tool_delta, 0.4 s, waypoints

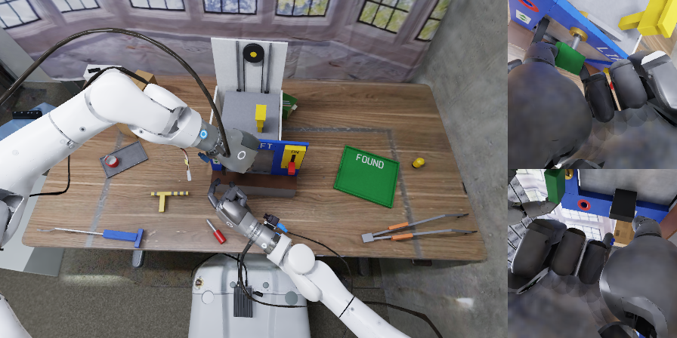R -69 725 314, -12 11 99, 79 61 3, 34, tips -54 -138 239, -50 -180 238, -21 -141 139, -5 -146 136, 10 -156 126. L -43 623 346, -9 79 61, 98 18 -9, 37, tips -48 140 229, -49 189 228, -19 147 133, 2 149 132, 19 156 121. Camera 880, 2 90 44, 100 -2 0

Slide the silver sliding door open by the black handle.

R507497545500500500502t500500500i500500500 L498500500453501465463t500500500i500500500
